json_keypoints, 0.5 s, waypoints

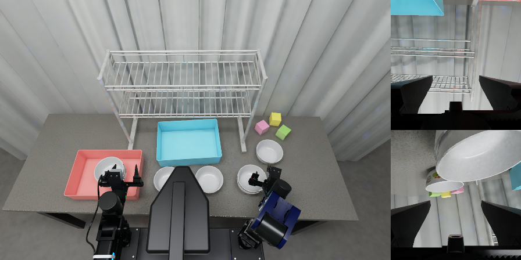R 271 -367 146, 82 -12 -57, 24 96 15, 84. L 248 247 293, 99 -1 -10, 1 100 -3, 84. Camera -119 -47 1142, 55 1 -84, 1 -100 -1
{"right": {"points": [173.3, -352.2, 214.3, 258.4, -416.3, 138.6, 283.8, -316.8, 154.0]}, "left": {"points": [128.8, 248.6, 305.0, 248.5, 299.4, 290.9, 247.8, 195.6, 294.1]}}

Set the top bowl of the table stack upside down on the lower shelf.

{"right": {"points": [177.2, -376.1, 185.2, 258.5, -438.2, 103.8, 285.1, -339.3, 121.1]}}
